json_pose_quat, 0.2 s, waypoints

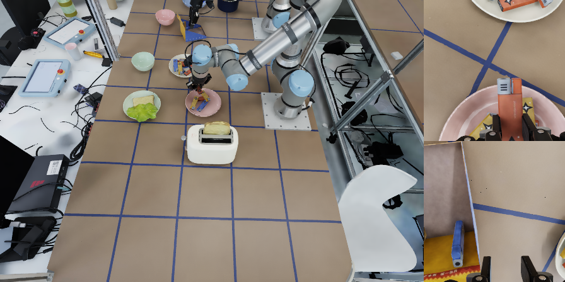R 559 -170 132, 25 23 -94, -28 95 15, 33. L 493 310 99, 6 -30 -95, -87 -49 10, 25. Camera 456 1138 999, -4 -49 -87, -100 -1 5
{"right": {"position": [0.559, -0.170, 0.132], "rotation": [0.142, -0.127, 0.977, 0.097], "gripper": 0.033}, "left": {"position": [0.493, 0.310, 0.099], "rotation": [0.116, 0.856, -0.493, 0.105], "gripper": 0.025}}

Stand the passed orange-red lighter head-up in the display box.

{"right": {"position": [0.554, -0.149, 0.139], "rotation": [0.145, -0.109, 0.975, 0.129], "gripper": 0.034}, "left": {"position": [0.498, 0.287, 0.104], "rotation": [0.138, 0.839, -0.513, 0.118], "gripper": 0.000}}
